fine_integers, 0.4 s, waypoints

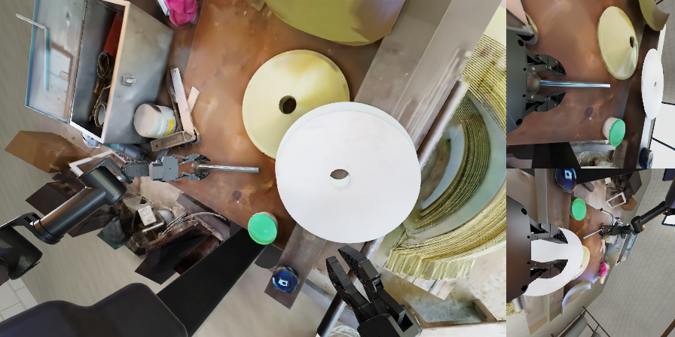R 267 -230 241, 21 86 -47, 93 -2 38, 40. L 150 253 28, 32 -55 -77, -86 -51 1, 39. Camera 468 -117 707, -30 28 -91, 48 -79 -40
26658,-22951,24117,-14941,-18327,-12876,3961,15046,25307,2800,23270,-13148,8220,3888

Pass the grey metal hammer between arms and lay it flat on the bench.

26678,-22964,24117,-14944,-18330,-12879,4016,13419,27722,9783,23296,-13172,8092,3990
